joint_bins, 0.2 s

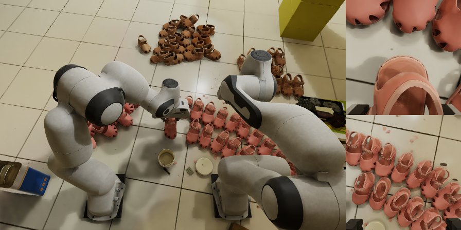R joints 1 -39 -1 -159 -1 120 44, 323 -312 322, -1 -1 -100, 3 -100 1, 78. L joints -25 17 -16 -140 -1 151 2, 340 -11 104, -12 -1 -99, 4 -100 1, 61. Camera -182 -6 1109, 48 -1 -88, 0 -100 1

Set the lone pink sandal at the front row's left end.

128 128 128 128 128 128 128 255 123 138 129 136 133 131 122 187
